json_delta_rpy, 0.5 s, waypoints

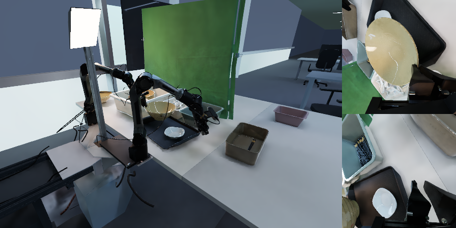R 305 -469 106, 47 7 -88, -44 -84 -30, 25. L 244 -25 156, 29 -40 -87, -53 69 -49, 3. Camera -410 -908 572, 66 63 -40, 70 -72 1

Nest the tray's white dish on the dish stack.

{"right": {"position": {"x": -46.3, "y": 72.3, "z": -9.7}, "rotation": {"roll": 11.6, "pitch": 3.0, "yaw": -10.1}, "grip": 0.26}, "left": {"position": {"x": 4.1, "y": -5.0, "z": 17.4}, "rotation": {"roll": -2.5, "pitch": -1.9, "yaw": 0.0}, "grip": 0.00}}
